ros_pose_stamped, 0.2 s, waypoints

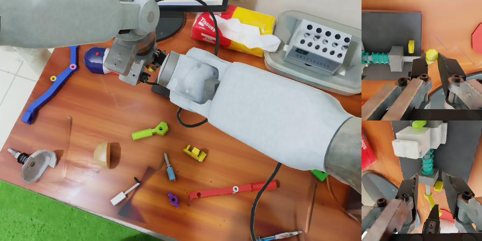R 582 118 74, 39 21 -89, -92 12 -38, 27. L 587 199 62, 16 -1 -99, 11 99 1, 14. Camera 240 4 842, 29 10 -95, 32 -95 0
right_pose: {position: {x: 0.5819, y: 0.1177, z: 0.0743}, orientation: {x: -0.662, y: 0.713, z: -0.056, w: 0.223}}
right_gripper: {position: 0.0265}
left_pose: {position: {x: 0.5870, y: 0.1991, z: 0.0625}, orientation: {x: 0.054, y: 0.995, z: -0.001, w: 0.080}}
left_gripper: {position: 0.0135}

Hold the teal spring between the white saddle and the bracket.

right_pose: {position: {x: 0.5828, y: 0.1154, z: 0.0743}, orientation: {x: -0.661, y: 0.714, z: -0.059, w: 0.223}}
right_gripper: {position: 0.0278}
left_gripper: {position: 0.0000}
